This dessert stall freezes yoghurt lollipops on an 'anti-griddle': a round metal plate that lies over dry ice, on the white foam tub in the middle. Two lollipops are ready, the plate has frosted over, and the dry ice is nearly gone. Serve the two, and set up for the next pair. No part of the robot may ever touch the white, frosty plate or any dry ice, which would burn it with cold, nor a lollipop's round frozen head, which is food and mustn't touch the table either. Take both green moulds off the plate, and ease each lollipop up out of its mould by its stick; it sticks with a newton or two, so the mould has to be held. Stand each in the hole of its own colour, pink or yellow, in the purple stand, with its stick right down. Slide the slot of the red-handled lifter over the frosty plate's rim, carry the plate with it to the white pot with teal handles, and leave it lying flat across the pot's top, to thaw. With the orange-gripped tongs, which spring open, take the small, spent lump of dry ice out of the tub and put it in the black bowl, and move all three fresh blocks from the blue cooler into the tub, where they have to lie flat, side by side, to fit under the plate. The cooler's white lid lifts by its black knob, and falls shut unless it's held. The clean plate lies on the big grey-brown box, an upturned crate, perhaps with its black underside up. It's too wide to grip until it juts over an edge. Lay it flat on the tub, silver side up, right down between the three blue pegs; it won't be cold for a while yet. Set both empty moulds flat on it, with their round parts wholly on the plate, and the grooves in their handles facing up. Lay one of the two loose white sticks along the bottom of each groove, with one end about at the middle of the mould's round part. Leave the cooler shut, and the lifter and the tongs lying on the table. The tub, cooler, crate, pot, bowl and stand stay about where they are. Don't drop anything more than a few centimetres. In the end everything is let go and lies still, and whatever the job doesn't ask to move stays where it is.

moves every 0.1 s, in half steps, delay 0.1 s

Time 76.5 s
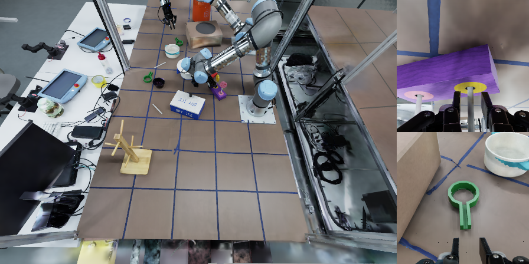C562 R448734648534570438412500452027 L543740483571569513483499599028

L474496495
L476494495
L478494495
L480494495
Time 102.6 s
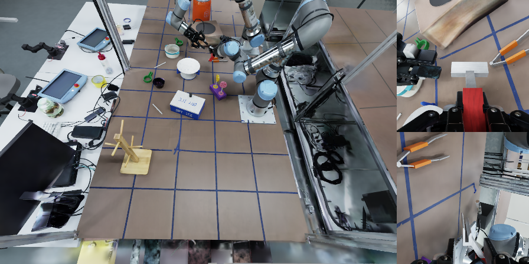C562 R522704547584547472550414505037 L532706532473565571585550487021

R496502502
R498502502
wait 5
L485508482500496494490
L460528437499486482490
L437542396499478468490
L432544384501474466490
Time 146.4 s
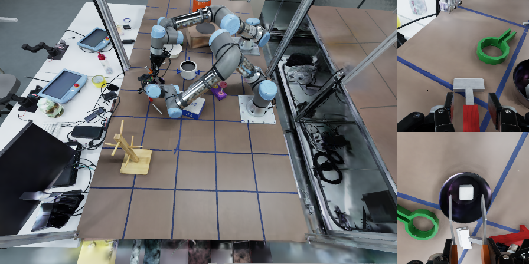C562 R427721484474596490535500406043 L413736466462565566587500549044

R500458498
R500468498
R500478498
R500486498
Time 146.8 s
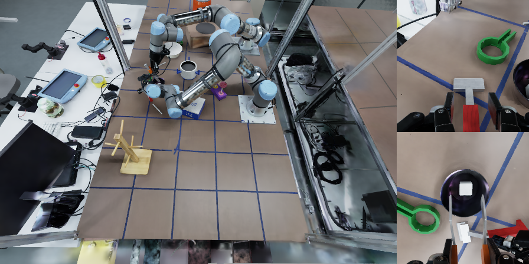C562 R427717484474596490535500406043 L413736466462565566587500549044

R502490500
R502496500
hold
hold
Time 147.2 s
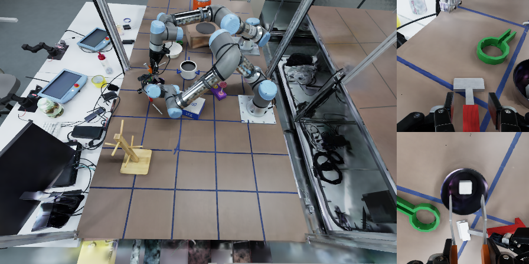C562 R427716484474596490535500406043 L413736466462565566587500549044

hold
hold
L506498494496502500500
L521492479484506503500
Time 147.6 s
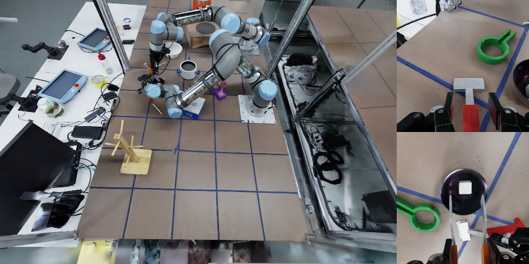C562 R427715484474596490535500406043 L413736466462565566587500549044

L545484457468510503500
L578474431448518506500
L613464404430528506500
L648454383416536505500
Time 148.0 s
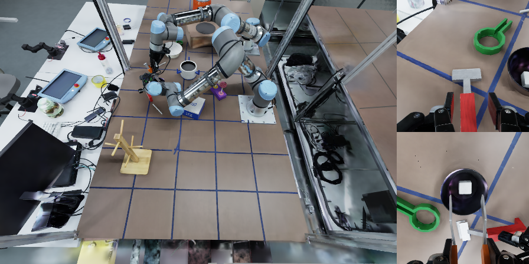C562 R427715484473596490535500406043 L418734462464571560589507545044

L682446368408546501500
L706440359406552495500
L667454391428542494500
L671454394432542490500
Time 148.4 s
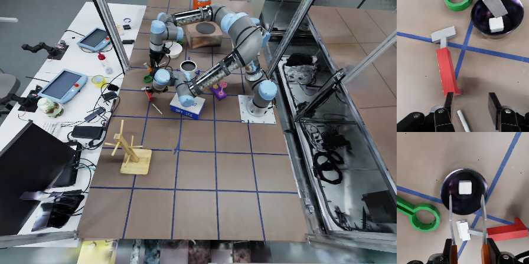C562 R427715484473596490535500406043 L437728447471589536595521524044

L665456403438542486500
L657458411444540486500
L630464428456532485500
L590476451470522489500
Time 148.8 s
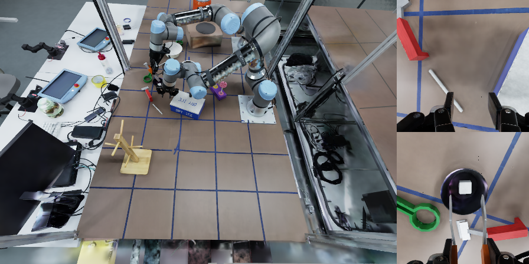C562 R427715484473596490535500406043 L457723436479597515598521502044

L555486470482514493500
L530492485490508496500
L516498491496504498500
L508498496
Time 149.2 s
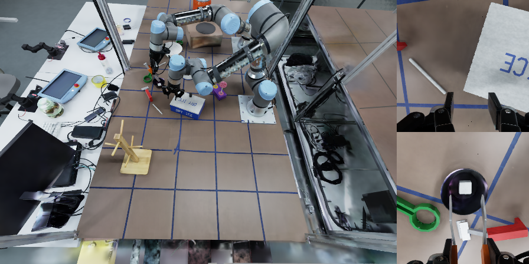C562 R427715484473596490535500406043 L465720431484598507598517493044

L504500498
hold
hold
hold
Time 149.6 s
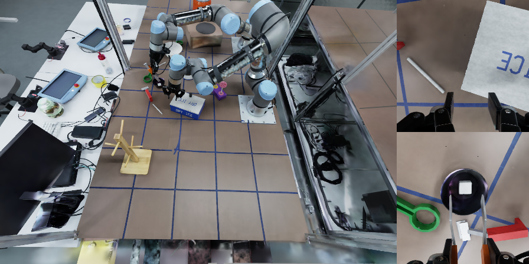C562 R427715484473596490535500406043 L466720431484598507598516492044

hold
L516500513494504498500
L559502544480514493500
L615500578462528487500
L663494599445542484500
L683490600437548484500
L665488581444542488500
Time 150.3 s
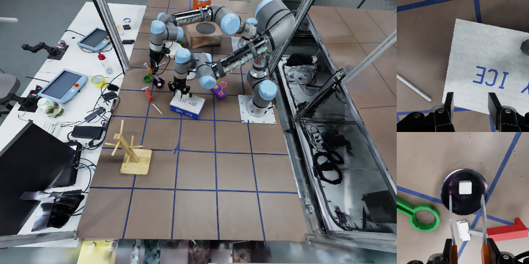C562 R427716484473596490535500406043 L477720438489599495598510481044

L618490552460530491500
L573492530476518497500
L538494515486510498500
L518496507494506500500
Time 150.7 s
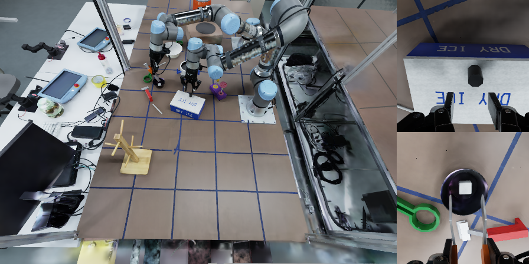C562 R427716484473596490535500406043 L493719446491597478594501466044

L508498504
hold
hold
hold
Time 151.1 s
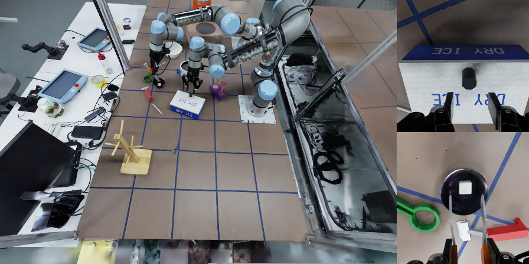C562 R427716484473596490535500406043 L495719446491597476593500464044

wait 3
L498512500
L498524500
L498536500
L500546500
L500550500
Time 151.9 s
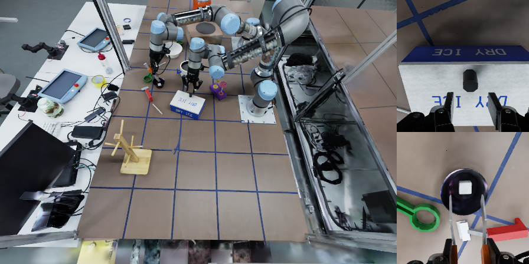C562 R427716484473596490535500406043 L495721447490597476593500464044

L500548500
L502546500
L502542500
L502538502
